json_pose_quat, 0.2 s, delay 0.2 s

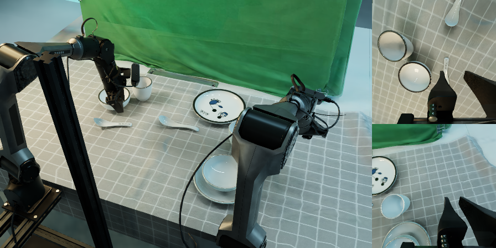R 392 -361 132, 52 -9 -85, -16 -99 0, 27. L 348 198 103, 13 -9 -99, -90 -42 -8, 49. Camera -417 -340 838, 69 28 -67, 37 -93 0
{"right": {"position": [0.392, -0.361, 0.132], "rotation": [0.024, 0.958, -0.078, 0.274], "gripper": 0.027}, "left": {"position": [0.348, 0.198, 0.103], "rotation": [0.005, 0.839, -0.539, 0.078], "gripper": 0.049}}

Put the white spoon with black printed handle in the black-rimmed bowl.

{"right": {"gripper": 0.028}, "left": {"position": [0.337, 0.218, 0.076], "rotation": [-0.079, 0.826, -0.558, 0.011], "gripper": 0.038}}
